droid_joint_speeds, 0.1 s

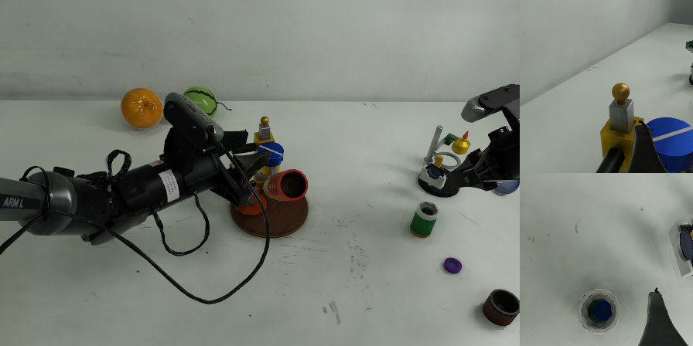R joints -9 115 -83 38 43 -65, 487 -280 99, 46 35 -81, 55 -83 -5, 28. L joints -16 119 -67 44 -49 -21, 488 30 146, 65 -75 -15, -76 -64 -11, 42. Camera 18 28 527, 74 -2 -67, -1 -100 1

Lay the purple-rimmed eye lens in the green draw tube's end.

[0.26, -0.30, 0.45, -0.72, -0.36, 1.36, 0.67, 0.00, 0.00, 0.00, 0.00, 0.00, 0.00, 0.58]
